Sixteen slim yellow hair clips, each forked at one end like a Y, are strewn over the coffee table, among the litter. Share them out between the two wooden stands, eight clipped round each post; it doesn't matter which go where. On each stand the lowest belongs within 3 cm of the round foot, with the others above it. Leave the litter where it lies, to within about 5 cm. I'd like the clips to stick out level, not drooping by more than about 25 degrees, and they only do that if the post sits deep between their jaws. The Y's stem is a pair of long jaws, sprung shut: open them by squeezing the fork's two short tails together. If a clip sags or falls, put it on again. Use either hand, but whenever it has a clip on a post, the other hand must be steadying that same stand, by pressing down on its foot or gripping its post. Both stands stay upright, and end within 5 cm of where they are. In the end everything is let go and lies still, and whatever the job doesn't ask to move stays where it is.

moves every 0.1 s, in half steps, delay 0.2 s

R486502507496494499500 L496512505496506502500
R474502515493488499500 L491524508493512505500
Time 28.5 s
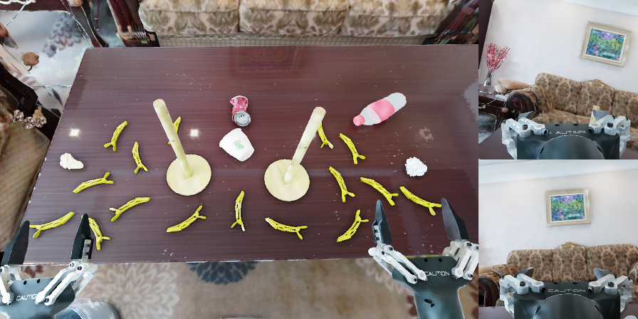C564 R563588281495483599600506506101e572606117 L433590274494495600597475504101e447606110

R443496530490474497483e583506548 L477554517485526508483e366490511
R417496545484464494483e604514576 L469580524477538512483e326482524
R395494552484456488471 L457598526472544523471
R384490556485452490479 L450606528472546523479
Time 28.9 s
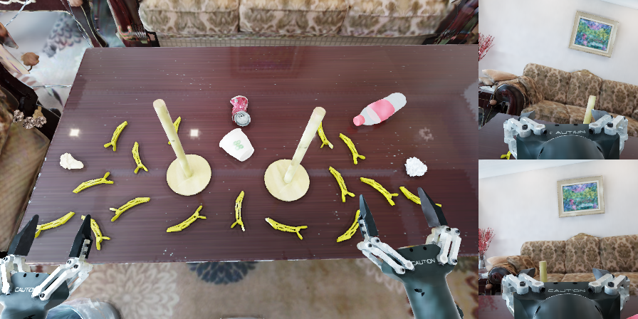C564 R555590285482492598598506519093e581608124 L432597276510503600597478491092e431605113

R385492560485452487470 L444608528472548526470
R387492561486454485479 L442610527472550529480
R385492560487454484488 L441610526474550530488
R385494560487454484500 L439612524475548532500
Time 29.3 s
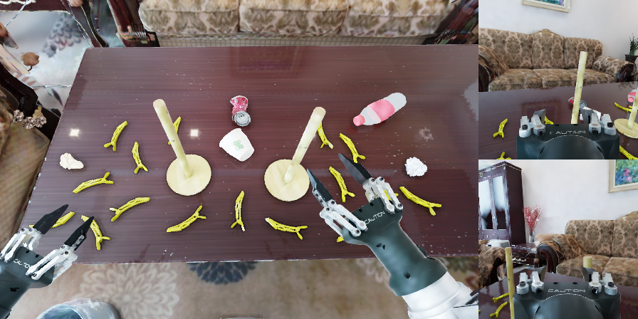C564 R530590296449508586586503551058e599612152 L425617281543526587590490459058e398598127

R387494561486456483500e542454702 L444614523475548532500
R387496561486456480500e528434704 L441612523475548532500
R388500559487458475500 L441612520477546533500
R387500561485460474500 L439614519477544533500
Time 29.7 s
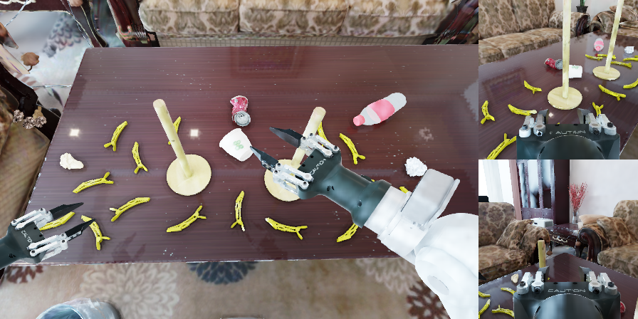C564 R505590307425524562564502577051e606608191 L416638286563550560569499428051e375586153

R392504558488464474500e487362681 L452606519480540530500
R409510556491470471500 L459598523482536527500
R436514540494482479500 L480572517488522516500
R458510527496492489500e475440557 L494548513495510509500
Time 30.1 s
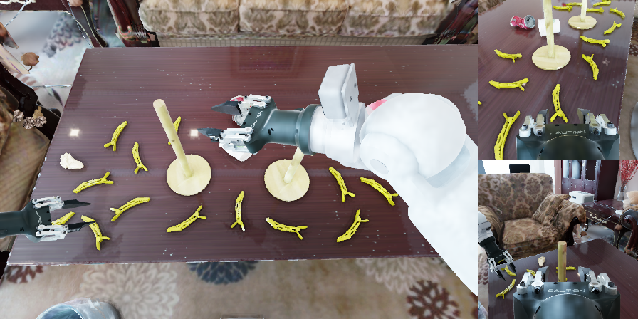C564 R482591317417543535540501592051e604589227 L407659290563572529541501409051e372586180

R485512514497498495500e495464525 L496526502497506503500
R498504509 L502506501e496492507
Le493488499
hold
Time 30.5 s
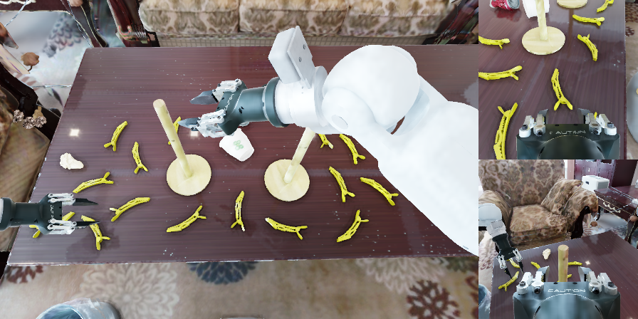C564 R474593321418550529534501594051e599577239 L405667293562576521533499406051e375590191

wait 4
L503504503
L506510502
L510512501
L508512499
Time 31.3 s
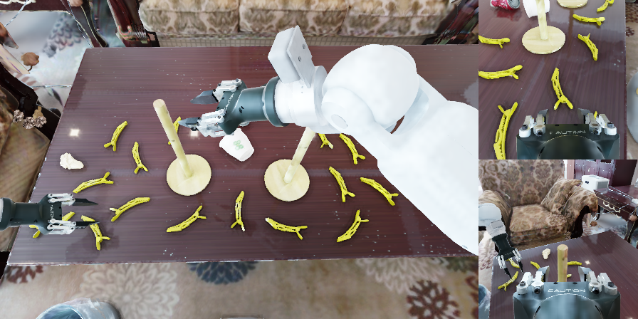C564 R474593321418550529534501594051e599577239 L405668293561576521533500406051e375589191

L508512499e496492502
L510514501e495490503
L508514499
L507512501
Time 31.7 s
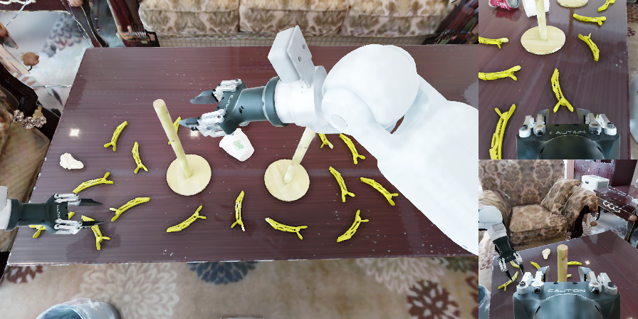C564 R474593321418550529534501594051e599577240 L408670293561576521533500406051e375589192

L509512502
L507510501
L506510500
L506510502
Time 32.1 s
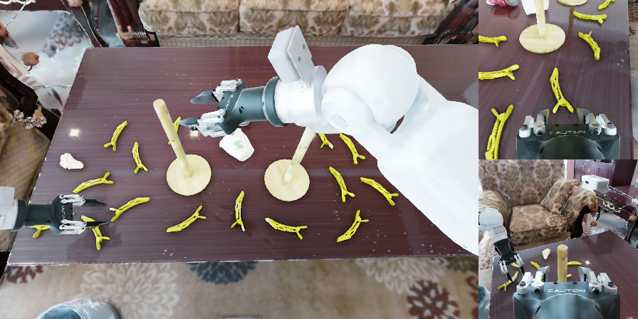C564 R474593321418550529534501594051e599577240 L409672294561576521533499406051e375590192

L510514501
L507512501e497494503
L503510500e496492502
L498508499
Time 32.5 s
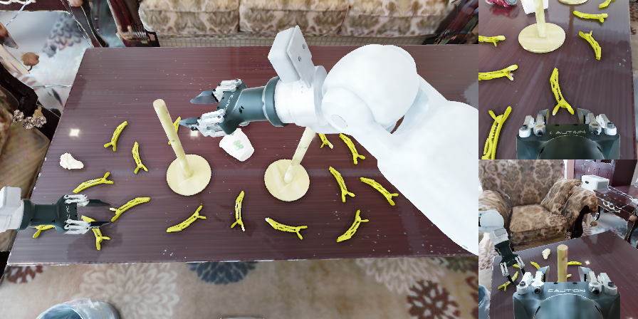C564 R474593321418550529534501594051e599577240 L411674294562576521533500406051e376590193

L498508499
L500508500
L500510500
L500510500
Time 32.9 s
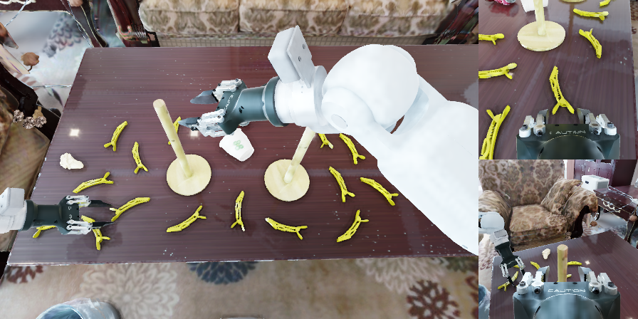C564 R474593321418550529534501594051e599577240 L411676294561576521533500406051e376590194

L498508499
L500508500
L500510500
L500512497
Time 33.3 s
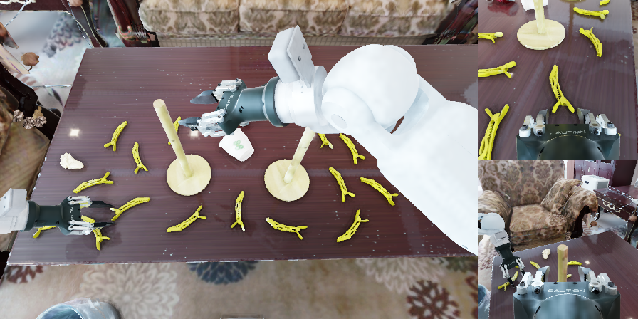C564 R474593321418550529534501594051e599577240 L411677294561576521533500406051e376590194

L500500500
L500500500500500500500
hold
hold
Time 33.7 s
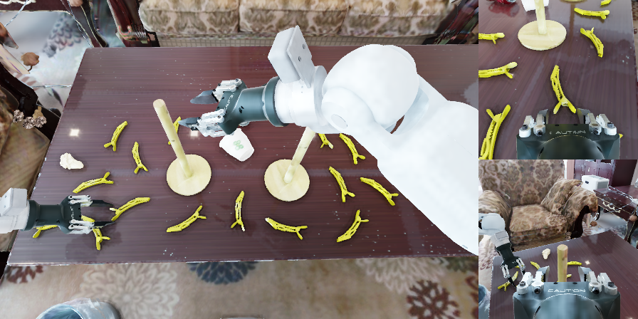C564 R474593321418550529534501594051e599577240 L411677295562576521533500406051e377591194

hold
hold
R485510505 L501500496
R468522509 L501496493499498502500
R458530509 L502496494497498503462
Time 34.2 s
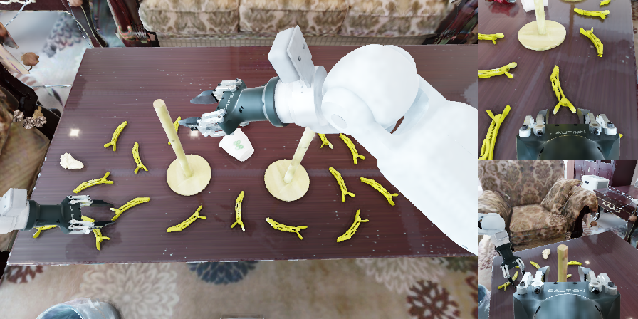C564 R474593321418550529534501594051e599577240 L411677295562576522533500406051e377590194

R458532512e482482521 L501498498499500502463
R461532514e483472523 L505486504500502500474
R466530515 L506476505500502500490
R467524511 L532464525501500498490
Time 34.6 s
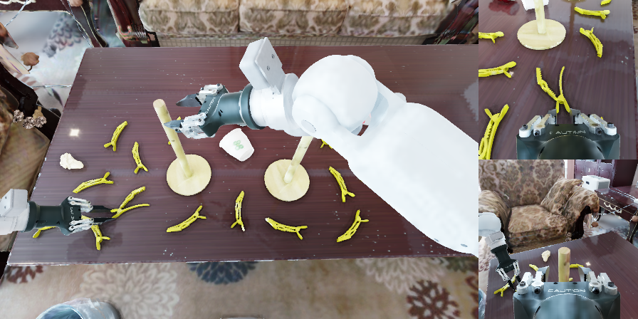C564 R464599324418550529534500594051e593577244 L411676294561576521534499406024e376590194

R471522509 L553456540503500497491
R482516508e491478513 L584462559504500495490
R488512505e500470513 L597478568503498497490
R499506504501500498460 L595502558
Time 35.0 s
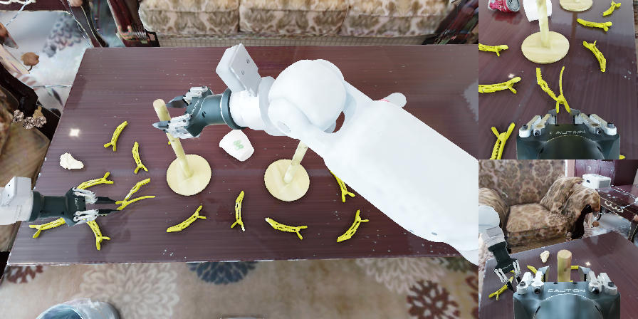C564 R458603326418550529534501594051e589576247 L418670300561576522534499406024e377590196

R503502503500500500460 L581516546500500503490
R503504500498500499469 L552518529
R503502500500502500488e508474507 L535508517497500503490
R503502500500502500489e510468506 L509504508
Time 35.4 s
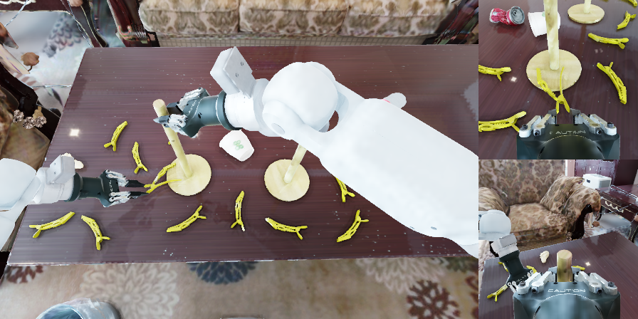C564 R457604327418550529533500594021e589572248 L438671311561575523535500406024e384595205

R504504498500500497489 L505500504
R502504501498500499489
R500504500
R500504500
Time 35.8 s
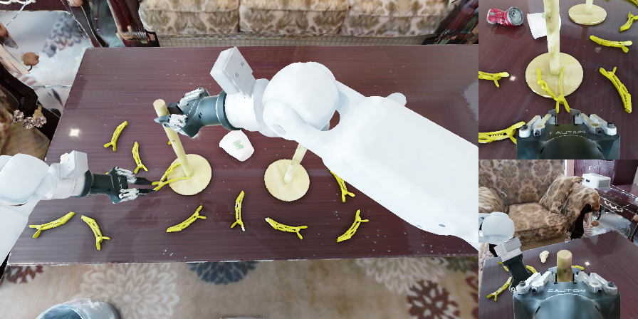C564 R457604327419550529534500594021e590569249 L439671312560576522535500406024e386596208

Re505480504
Re505482504
R501504498
hold
